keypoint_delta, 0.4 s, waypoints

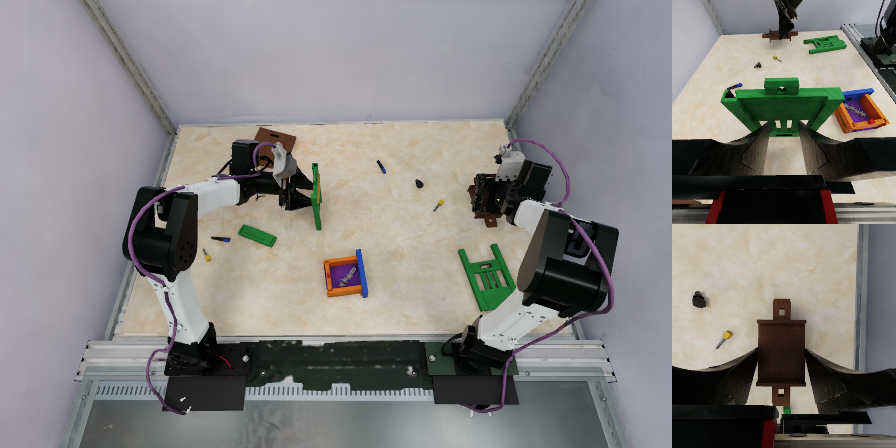R 395 802 515, -2 65 76, 100 1 1, 72. L -79 743 500, 99 17 0, 0 2 -100, 44. Camera 862, -2 88 48, 100 3 0

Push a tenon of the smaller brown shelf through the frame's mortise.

R460470505457501464423499516 L500511498500501512500503488
